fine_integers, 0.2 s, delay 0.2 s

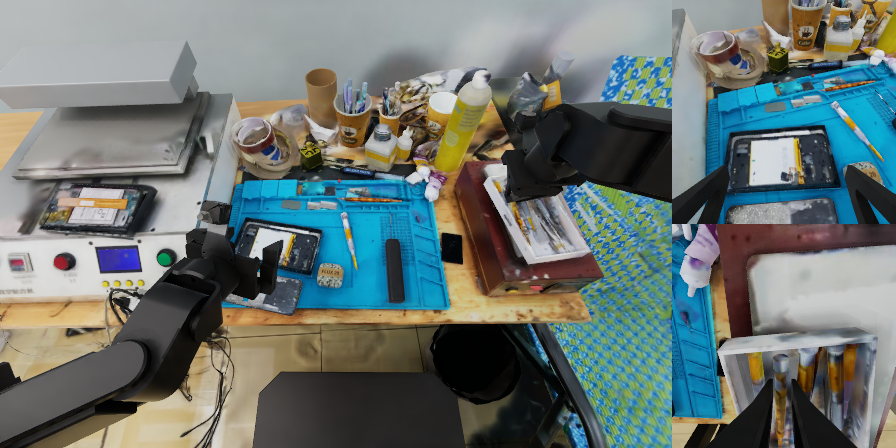R 535 -270 123, 10 0 -100, 4 -100 0, 14. L 441 172 144, 82 -24 -53, -28 -96 0, 85. Base. Camera 221 24 561, 51 4 -86, 1 -100 -4
53476,-27034,12272,-31345,-607,-1554,1385,44145,17246,14355,26058,-3755,14548,8470,0,0,0

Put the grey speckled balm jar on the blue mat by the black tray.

53513,-26952,12187,-31345,-604,-1560,0,44141,17232,14416,26043,-3746,14557,8628,0,0,-2
